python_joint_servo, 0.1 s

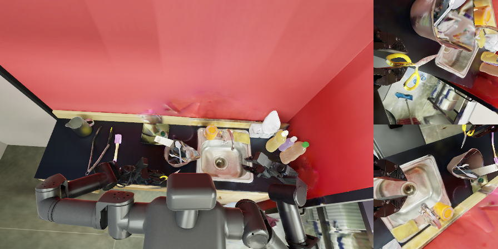R joints 35 -41 -42 -150 1 48 80, 299 -311 278, 37 44 -82, 88 -46 15, 30. L joints -39 87 -87 -125 50 4 -24, 227 150 116, 8 -77 -63, -90 -32 28, 28. Camera -5 8 1313, 45 1 -89, 6 -100 2
right.servo_j([0.615, -0.720, -0.737, -2.623, 0.026, 0.831, 1.392])
right.gripper.move(0.030)
left.servo_j([-0.684, 1.516, -1.526, -2.177, 0.881, 0.066, -0.411])
left.gripper.move(0.028)

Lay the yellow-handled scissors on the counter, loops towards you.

left.servo_j([-0.572, 1.647, -1.523, -2.219, 1.003, 0.113, -0.292])
left.gripper.move(0.000)
